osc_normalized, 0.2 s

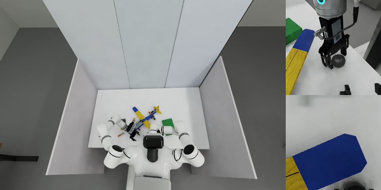R 193 16 25, -3 13 -99, -97 -23 0, 54. L 208 127 61, -32 -53 -78, -86 52 0, 56. Camera -90 41 1522, 46 2 -89, 0 -100 -2

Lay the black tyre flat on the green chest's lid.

[-0.001, 0.005, -0.023, 0.000, 0.000, 0.000, -0.79, 0.000, 0.000, 0.000, 0.000, 0.000, 0.000, -0.81]
